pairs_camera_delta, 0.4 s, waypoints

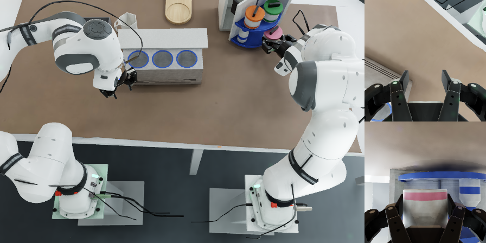R 401 -387 1268, -32 -67 68, -94 32 -13, 71. L -223 -110 1035, -1 37 93, -84 50 -21, 60. Camera 1094, 1 -37 -93

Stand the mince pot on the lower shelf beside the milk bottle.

R: position x=-2 y=-2 z=+14 rotation rx=-1.9 ry=+0.0 rz=+0.4 grip=-39 | L: position x=+0 y=+0 z=+0 rotation rx=+0.0 ry=+0.0 rz=+0.3
